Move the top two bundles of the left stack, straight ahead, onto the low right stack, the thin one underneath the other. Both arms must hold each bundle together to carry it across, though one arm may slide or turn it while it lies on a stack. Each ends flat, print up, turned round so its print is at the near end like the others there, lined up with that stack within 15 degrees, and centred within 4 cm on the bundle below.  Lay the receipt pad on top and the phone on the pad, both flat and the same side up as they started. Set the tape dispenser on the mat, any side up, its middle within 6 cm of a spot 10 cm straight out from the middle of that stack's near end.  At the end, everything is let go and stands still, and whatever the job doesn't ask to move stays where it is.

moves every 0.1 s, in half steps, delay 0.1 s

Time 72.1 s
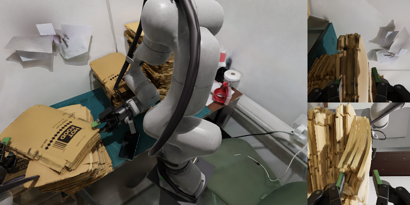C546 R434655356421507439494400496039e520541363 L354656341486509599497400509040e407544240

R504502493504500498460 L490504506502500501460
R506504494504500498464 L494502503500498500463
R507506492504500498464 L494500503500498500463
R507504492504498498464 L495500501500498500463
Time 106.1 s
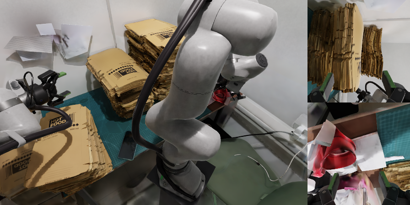C546 R599671441484587546406500467078e542539353 L406620397547520586509402518091e417547251

R503498506
R501496503
hold
hold
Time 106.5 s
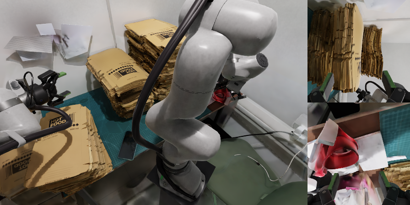C546 R599671442484587546406500467078e542540353 L406620397547520586509402518091e417547251

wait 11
R496524502
R495548509
R492572514
R495592518
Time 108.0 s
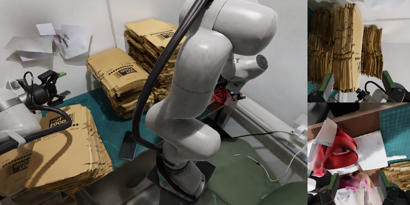C546 R597675442482586548406500466078e544541356 L406620397547520586509402518091e417547251

R500592521495502497500
R507582525493502496500
R511568525496502495500
R513558526
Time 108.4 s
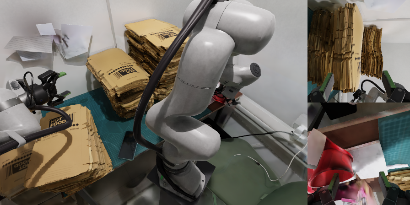C546 R596684443482587547406498466078e547544361 L406620397547520586509402518091e417547251

R513540521
R513528514
R514518512498502496460
R513514510498502496460
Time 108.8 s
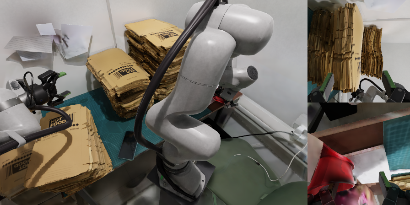C546 R596688444482587547406499466077e549546364 L406620397547520586509402518091e417547251

R511512509498502496460
R509514508498502496460
R508514507498502496460
R506512506497500498463
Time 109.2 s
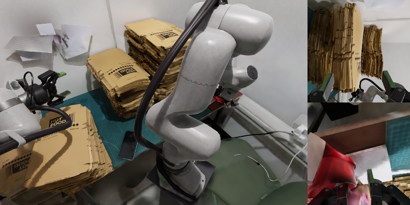C546 R597688445484587546406500467019e549547365 L406620397547520586509402518091e417547251

R502508504498500499475
R499506502499500502487
R495506497499500502488
R495506497499500502489
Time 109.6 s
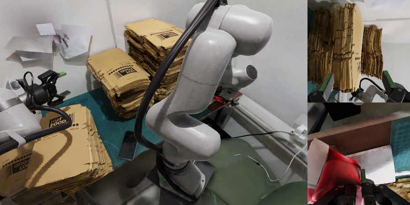C546 R598688446485587546406501467011e550547365 L406620397547520586509402518091e417547251

R495506497499500502489
R495506497
R495506497
R495506497
R495506497
R483500486
R471494474
R458480465
R448466454
R443438447
R446412446
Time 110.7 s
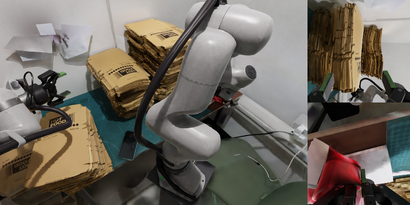C546 R594687443484587546406500467011e547545362 L406620397547520586509402518091e417547251

R448386442500494500490
R447370440500488500490
R440362424502476501490
R437362409504466500490
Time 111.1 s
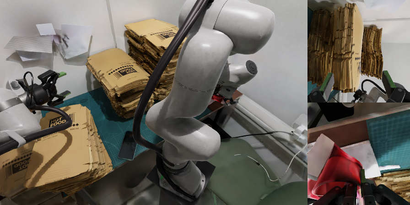C546 R589676438481588543408499461010e541540353 L406620397547520586509402518091e417547251

R450392423504474500490
R465424443504486500490
R477452464
R483470477
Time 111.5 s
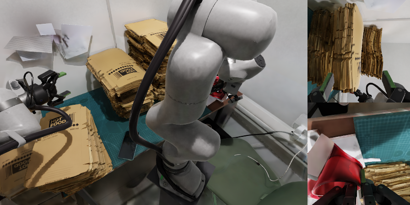C546 R584666430477588542413500452010e534535341 L406620397547520586509402518091e417547251

R488476481
R490476485
R493474489
R493474492
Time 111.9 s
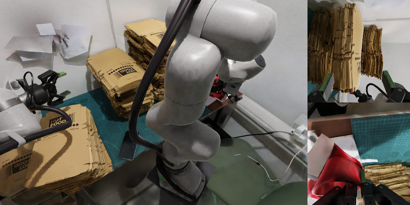C546 R584665429476588541413499450010e532535340 L406620397547520586509402518091e417547251

R494480494
R495488497
hold
R501504503
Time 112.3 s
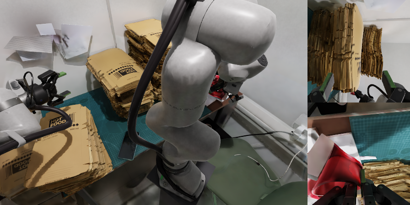C546 R583662428476587543413500451010e530534336 L406620397547520586509402518091e417547251

R501506505
R501506505
R503506506
R504506505
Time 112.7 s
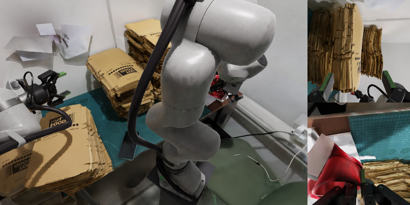C546 R582662428476587543413500451010e530534336 L406620397547520586509402518091e417547251

R505506503
R507506504
R505506503
R504506505
R506504506
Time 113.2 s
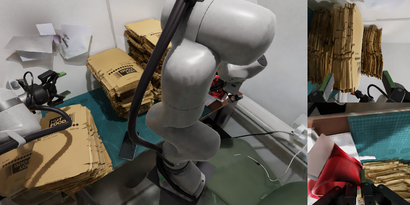C546 R582663428476587542413500451010e530534336 L406620397547520586509402518091e417547251

R506502506
R506500506
R505500503
hold
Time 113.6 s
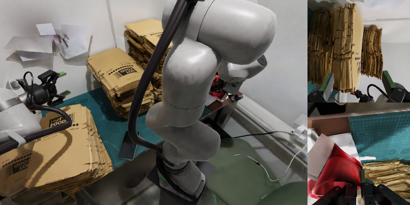C546 R583663428476587542413500451010e531535337 L406620397547520586509402518091e417547251

hold
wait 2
R482496483500484500490
R463494468500468500490
R445490455502454501490
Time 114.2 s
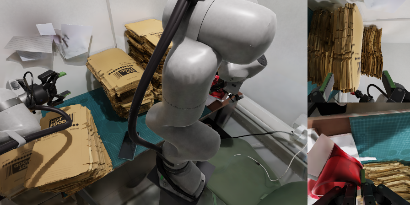C546 R582663427475588540416500447010e531535337 L406620397547520586509402518091e417547251

R436484447503446502490
R430476441503444502490
R427472438506444501490
R422472435506444501490
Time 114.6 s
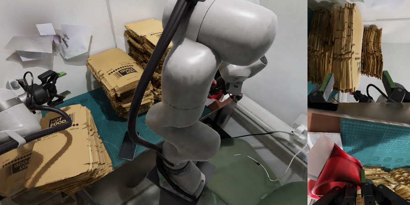C546 R574663420463588529435499424010e530534335 L406620397547520586509402518091e417547251

R419474433506444501490
R416476434505444503490
R415478435505442503490
R417480436505442503490
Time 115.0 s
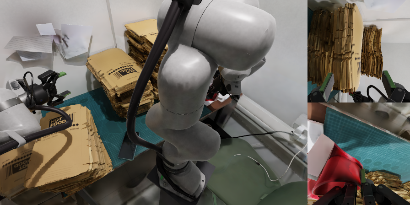C546 R564662412456588518459498409010e527534331 L406620397547520586509402518091e417547251

R417482436505442503490
R414484437505444503490
R414486437505444503490
R411488438506444501490
